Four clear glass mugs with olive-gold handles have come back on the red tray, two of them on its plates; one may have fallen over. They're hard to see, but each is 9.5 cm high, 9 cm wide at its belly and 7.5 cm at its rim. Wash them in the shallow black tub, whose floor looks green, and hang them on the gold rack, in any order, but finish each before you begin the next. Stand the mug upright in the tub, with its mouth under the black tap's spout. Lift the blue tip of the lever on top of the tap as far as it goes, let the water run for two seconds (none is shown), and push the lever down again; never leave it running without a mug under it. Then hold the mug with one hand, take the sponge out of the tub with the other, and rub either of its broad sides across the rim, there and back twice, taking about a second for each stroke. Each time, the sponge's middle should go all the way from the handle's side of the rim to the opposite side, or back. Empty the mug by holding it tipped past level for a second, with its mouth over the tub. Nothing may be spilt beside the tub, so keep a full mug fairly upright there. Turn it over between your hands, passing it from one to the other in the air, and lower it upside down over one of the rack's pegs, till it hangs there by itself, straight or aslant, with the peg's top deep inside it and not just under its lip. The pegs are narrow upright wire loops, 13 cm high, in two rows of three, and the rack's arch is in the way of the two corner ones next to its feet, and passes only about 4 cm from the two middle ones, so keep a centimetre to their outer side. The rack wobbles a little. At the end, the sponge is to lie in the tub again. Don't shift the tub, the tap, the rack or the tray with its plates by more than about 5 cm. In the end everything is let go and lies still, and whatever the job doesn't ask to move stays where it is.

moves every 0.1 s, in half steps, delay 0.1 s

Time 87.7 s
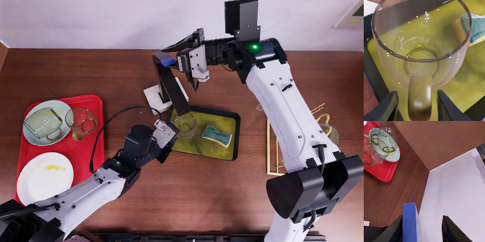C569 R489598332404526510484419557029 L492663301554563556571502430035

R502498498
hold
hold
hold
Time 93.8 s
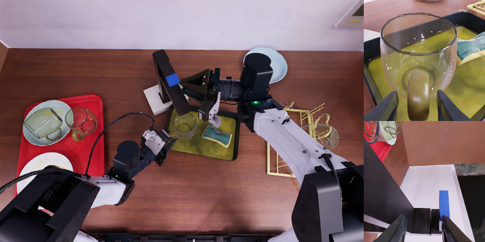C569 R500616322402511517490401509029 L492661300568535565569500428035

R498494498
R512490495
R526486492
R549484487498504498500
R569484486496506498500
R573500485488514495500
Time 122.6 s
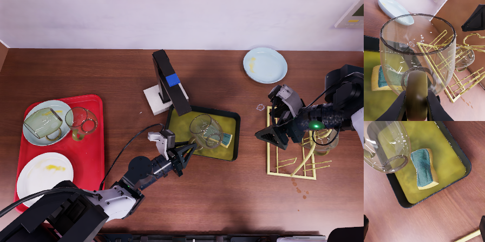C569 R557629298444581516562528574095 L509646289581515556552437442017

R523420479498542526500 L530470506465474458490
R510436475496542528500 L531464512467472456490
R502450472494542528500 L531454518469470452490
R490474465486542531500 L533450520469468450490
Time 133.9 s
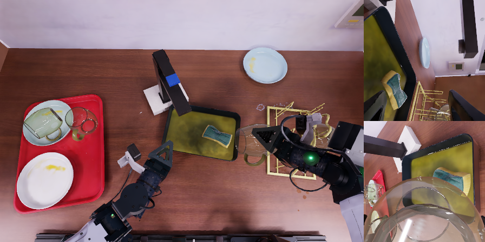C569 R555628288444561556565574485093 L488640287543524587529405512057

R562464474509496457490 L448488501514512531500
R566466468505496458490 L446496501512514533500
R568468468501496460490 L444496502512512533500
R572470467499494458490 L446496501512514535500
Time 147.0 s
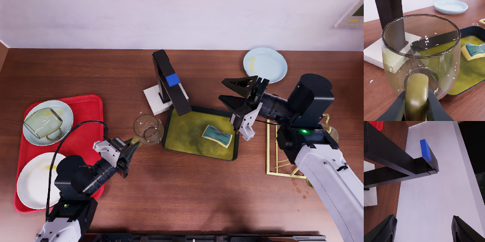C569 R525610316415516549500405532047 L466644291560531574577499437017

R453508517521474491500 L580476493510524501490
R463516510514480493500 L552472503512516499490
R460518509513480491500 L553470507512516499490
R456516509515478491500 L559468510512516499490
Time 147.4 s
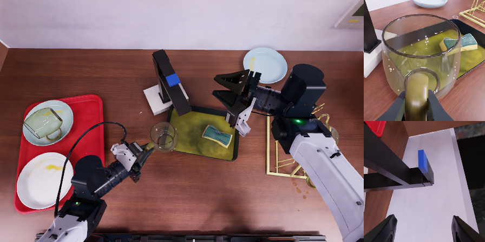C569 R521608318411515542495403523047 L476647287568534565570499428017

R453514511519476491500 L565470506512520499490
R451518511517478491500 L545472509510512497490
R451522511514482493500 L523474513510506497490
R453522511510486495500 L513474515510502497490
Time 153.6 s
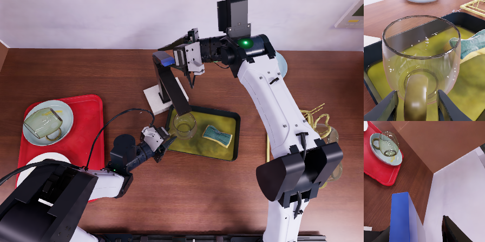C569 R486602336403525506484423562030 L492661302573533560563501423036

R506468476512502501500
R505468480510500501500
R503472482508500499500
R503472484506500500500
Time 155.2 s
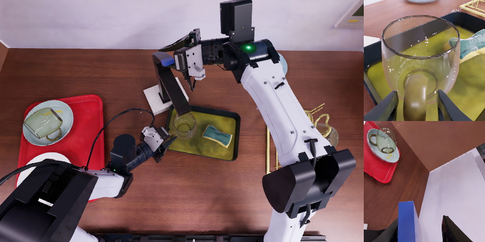C569 R487600334404525509485420558030 L492661302573533560563501422036

R500488496
R500488496
R500488496
R500488496
R500488496
R500488496
R501494492510498503500 L498500498
R503500488518496505500 L496500496498500500500
R507516480530494506500 L496500496
R510528473539492508500 L494494496498502500500
R512544471540492505500 L496490500
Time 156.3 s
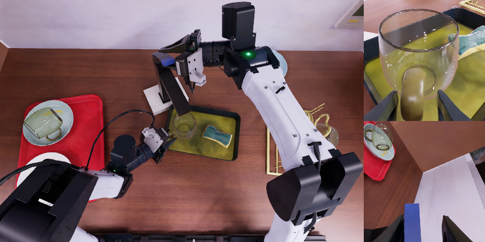C569 R487599333403522511486414549030 L492663301573535559563500422036

R514562475538492504500 L496484502
R513582485536496502500 L496482504
R512602495534500500500 L496482504
R510622505522504499500 L496482504
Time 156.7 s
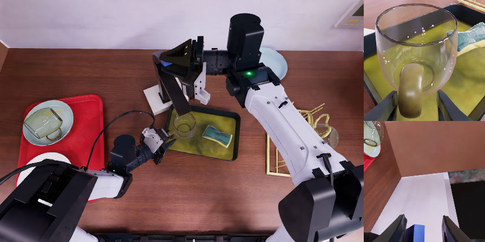C569 R488596326401509509492401512030 L491664301573536558562499422036

R511630513510508497500 L496482506
R509628517500508496500 L498484506
R509618521492510495500 L500484504
R508622524486510493500 L500490504
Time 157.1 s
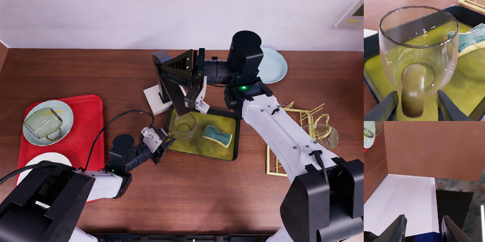C569 R488600324400504508495401491030 L491663301573536558562499422036

R508624526482510493500 L500492502
R508628526478510493500
R508630528478510493500
R508634532476512494500
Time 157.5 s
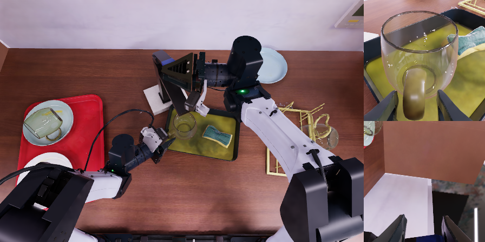C569 R488602323400503508496401486030 L491662301573535558562500422036

R508636534474512494500
R506634534471512492500
R508628534469512492500
R508628534467514492500
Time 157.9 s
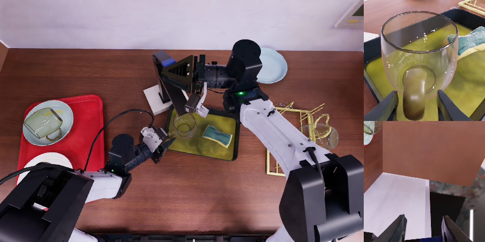C569 R488603323400501507497402482030 L491662301573535558562500422036

R508626534467514492500
R508626534469514492500
R508622536469514492500
R506606534474512494500
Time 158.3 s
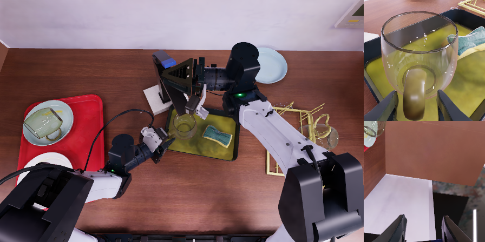C569 R488607323400503507496401486030 L491662301573535558562500422036

R508572526482510495500
R505538516492508497500
R501528510494504498500
R498526506494502498500
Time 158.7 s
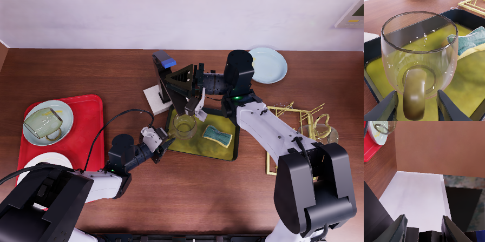C569 R489615326401505511494400493029 L491662301573535558562500422036

R498526504494502498500
R498524502494500498500
R498524502494500498500
R498524502494500498500
R498524502494500498500
R498524502494500498500
R498524502494500498500
R498524502494500498500
R502512502492500497500
R504502502490500497500
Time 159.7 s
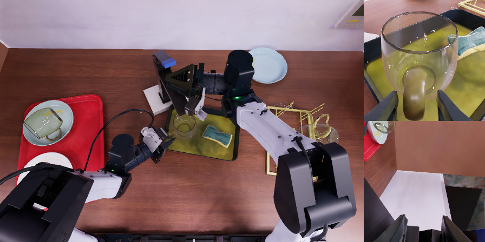C569 R489615326401505512494400493029 L491662301573535558562500422036

R524482498488500495500
R542462493488500495500
R565454486494500496500
R577444481502500498500
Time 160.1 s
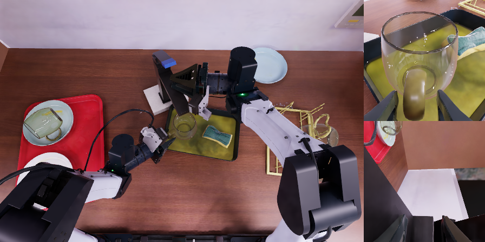C569 R494618327402511514490401510028 L491662301573535558562500422036

R555440478510498499500
R542444471510500499500
R534452462504504498500
R529464458492510497500
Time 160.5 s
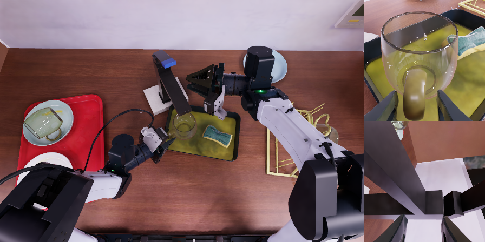C569 R504620327403517518487403520029 L491662301573535558562500422036

R532472466488518493500
R530478470481524491540
R528482472479526491540
R528482474477528491531
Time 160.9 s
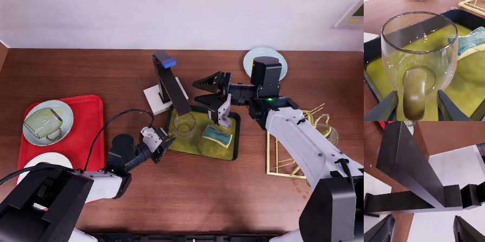C569 R509624321406525524484408535059 L491662301573535558562500422036

R531486476473528490514
R531488478473528490506
R531488480475528492500
R529488480475530492500
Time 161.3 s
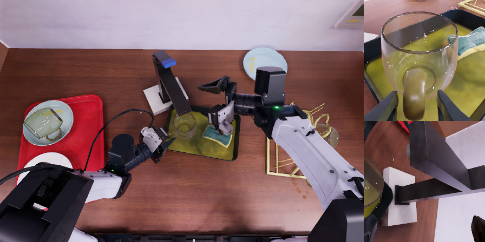C569 R514629318412537531483417553081 L491662301573535558562500422036

R529490478473530492500
R529490480473530492500
R529490480473530492500
R531490482473530492500
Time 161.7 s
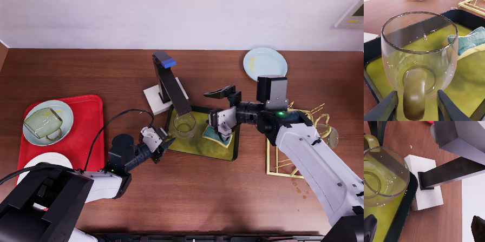C569 R519636313422553535487433573081 L491662301573535558562500422036

R531490482473532492500
R529492482473532492500
R529492482473532492500
R527492482474532494500
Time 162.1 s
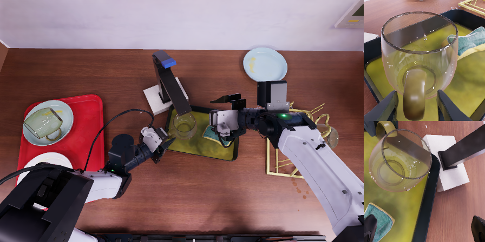C569 R524642310433566534495451587081 L491662301573535558562500422036

R527492484474532494500
R527492486474532494500
R527492488475532492500
R526490492475532492500
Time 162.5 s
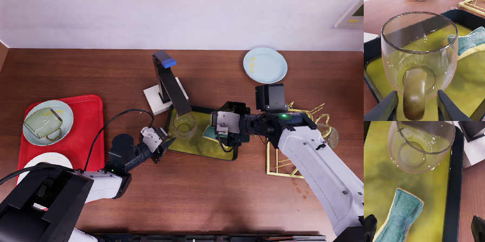C569 R529649304444578527506471595081 L491662301573535558562500422036

R526492496475532492500
R524490502480532493500
R520492507482530495500
R517488509486526497500
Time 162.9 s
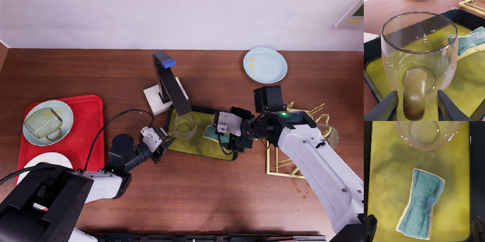C569 R534653300454587520519488597081 L491662301573535558562500422036

R511484513490522499500
R507480514494518498500
R507478514494516500500
R505478514496514500500
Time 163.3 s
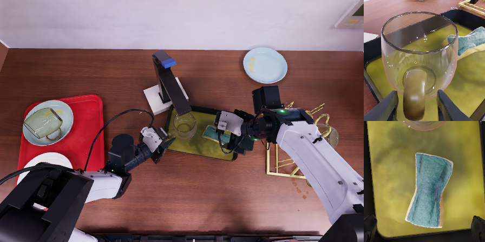C569 R537656298461591514529498596081 L491662301573535558562500422036

R501476518500510502500
R501476518500510504500
R501476516498510504500
R499474518502508504500
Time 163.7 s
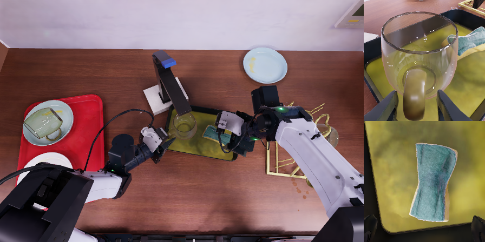C569 R538658297464593510534503594081 L491662301573535558562500422036

R495470520506506506500
R493468522508504505500
R491468521508504505500
R491466523508502505500
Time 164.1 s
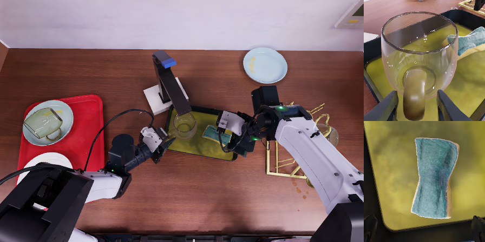C569 R539659297465593509536505593081 L491662301573535558562500422036

R491466521508502507500
R491472517508500505500
R490482507504500506500
R492484504504500506500
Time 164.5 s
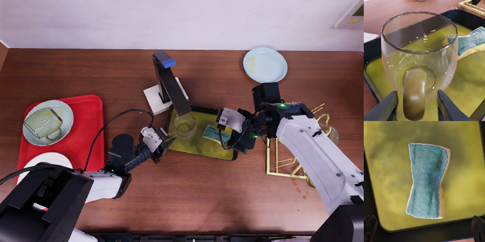C569 R539657299464593511537503593081 L491662301573535558562500422036

R494486504
R496488502
R498490502
R500490502
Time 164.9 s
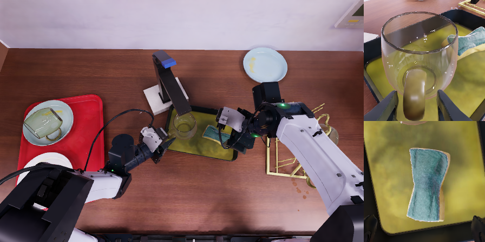C569 R538656299462592511537504593081 L491662301573535558562500422036

R500492502
R502496500
hold
hold
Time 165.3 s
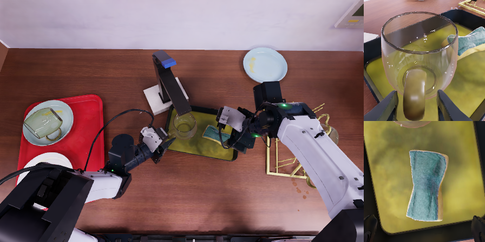C569 R538655299462592513537502593081 L491662301573535558562500422036

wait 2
R496496502502496502500
R492488504506494504500
R485472515514486507500
R477456521523478513500
R468442530531472516466
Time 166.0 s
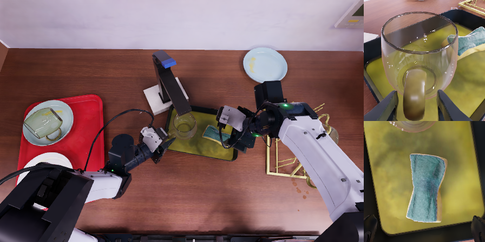C569 R537653300460590514535501594081 L491662301573535558562500422036

R464434534535468520466
R460430539537466522484
R460430539539464522500
R458430537539462522500
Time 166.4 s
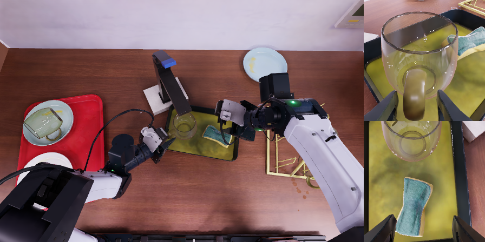C569 R532643305449583522523488597047 L491662301573535558562500422036

R458430535539462522500
R458428537539462522500
R458432535539462522500
R460438535537464522500
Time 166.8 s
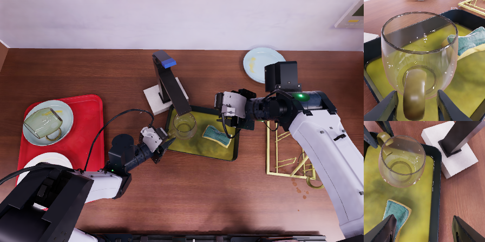C569 R527631310436572528509471595047 L491662301573535558562500422036

R460446535535464522500
R460452537533464522500
R458456537531464522500
R458456535531462522500
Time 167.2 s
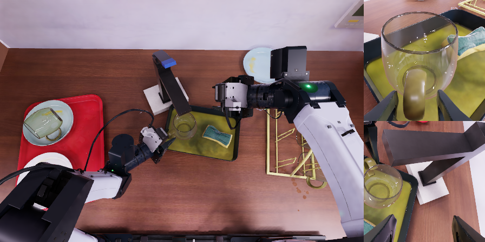C569 R521619316424558530498452588047 L491662301573535558562500422036

R458454535533462522500
R458456533533462522500
R458458531533464522500
R456458531531464522500
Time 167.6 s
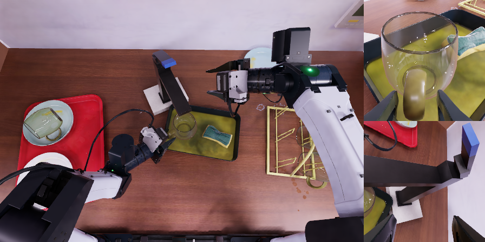C569 R516608321414544526490436576047 L491662301573535558562500422036

R456458533531462522500
R452462531531464520500
R446470527529464520500
R441488518519470515500
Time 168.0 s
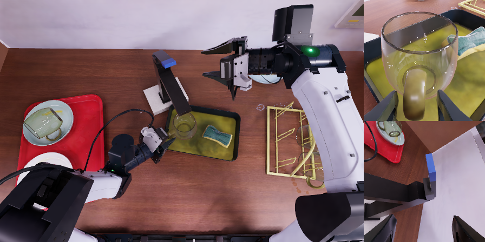C569 R512597327407530519487421560047 L491662301573535558562500422036

R445504514511478511500
R453518511504484508500
R461522511500488504500
R467526512496492502500
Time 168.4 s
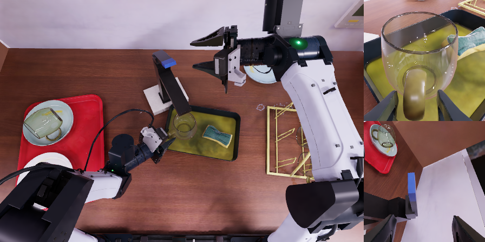C569 R506592329403523513486415550047 L491662301573535558562500422036

R469530512494494502500
R467534512492496503500
R465538510490496501500
R466548508484496499500
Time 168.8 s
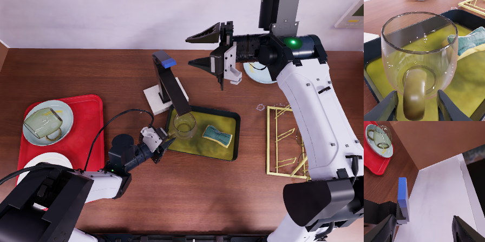C569 R503590330403521512487412546047 L491662301573535558562500422036

R472548508484498499500
R479548511486498499500
R483550511486498497500
R485550511486498497500
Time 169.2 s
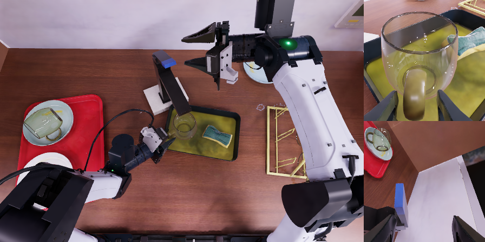C569 R501590329403520511487412546047 L491662301573535558562500422036

R485548511488498497500
R485546511490498497500
R487538509492500499500
R492524504
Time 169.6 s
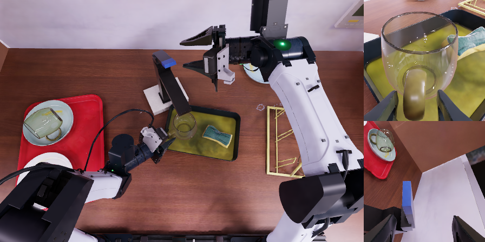C569 R500594330403521509486414550047 L491662301573535558562500422036

R496512502
R500506502
R500504502
hold
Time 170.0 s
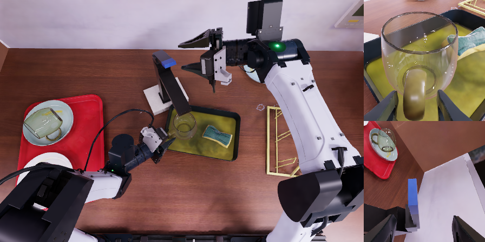C569 R499596330403522509486415551047 L491662301573535558562500422036

hold
hold
hold
hold
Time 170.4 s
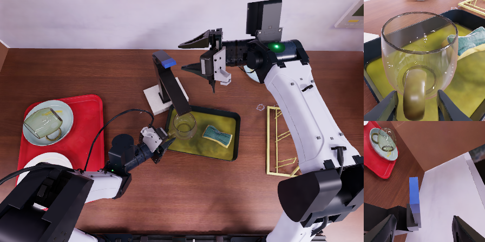C569 R499597331403522509486416552047 L491662301573535558562500422036

R488500499
R476504502
R466506500
R464506500
R470508504
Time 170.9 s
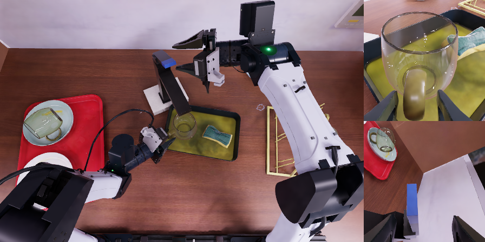C569 R495597331403521509486414550047 L491662301573535558562500422036

R476508506
R482510507
R484514507
R484516507
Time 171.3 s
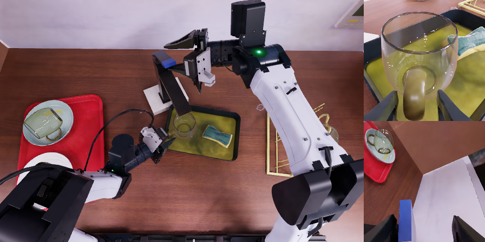C569 R491597331403521509486414550047 L491662301573535558562500422036

R484516507
R484514507
R490512507
R494512506
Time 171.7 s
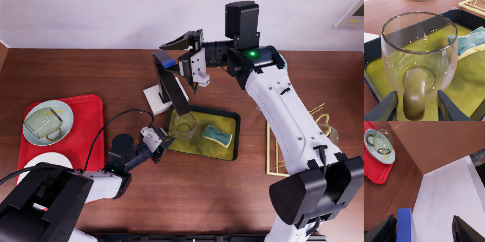C569 R488598331403521509486415551047 L491662301573535558562500422036

R498508506
R500508504
R500508504
R500508504
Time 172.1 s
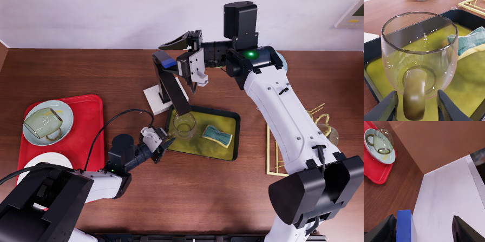C569 R488598331403521509486415551047 L491662301573535558562500422036

R500508504
R500506504
hold
hold
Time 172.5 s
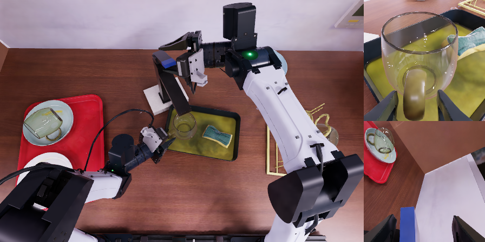C569 R488599332403522509486416552047 L491662301573535558562500422036

hold
hold
R504504494508498499481
R507510490514498501481
R517524479528496502491
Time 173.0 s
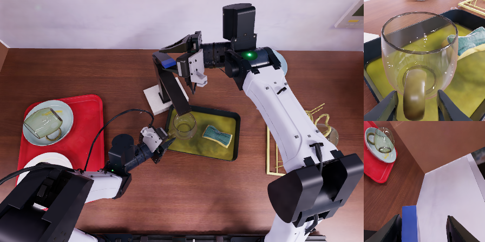C569 R488601332403522509486415551033 L491662301573535558562500422036

R524520466540494505500
R526504460549492507500
R524504460548492505500
R520504467551492507500
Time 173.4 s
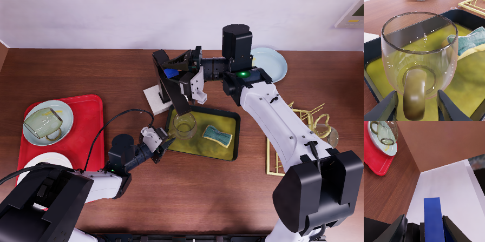C569 R488609330402518511487408537029 L491662301573535558562500422036

R518504469551492507500
R516510473543494507500
R516510475532494506500
R515510479524496504500
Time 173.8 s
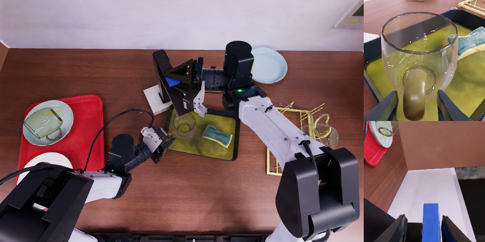C569 R489614327401510514491401508029 L491662301573535558562500422036

R515512481514496501500
R513518483506496500500
R513524483504496500500
R513528483
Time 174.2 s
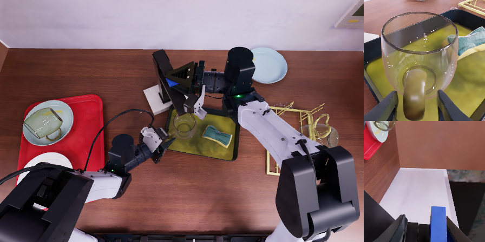C569 R490614327401507515493400498029 L491662301573535558562500422036

R513534485
R513540485496494498500
R513542485496494498500
R511542485494494496500
